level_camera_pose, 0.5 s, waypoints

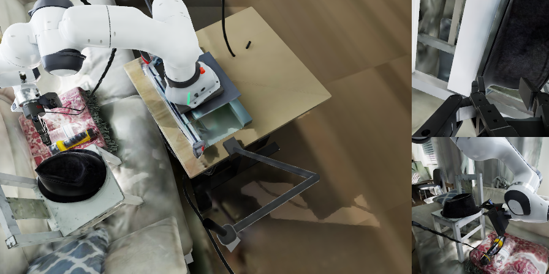R -631 1049 425, 41 32 -86, 29 -93 -21, 44. Camera 1358, 0 92 39, 100 0 0
R342762356541532414529407479044

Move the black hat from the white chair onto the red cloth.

R342769356530503405501400497044
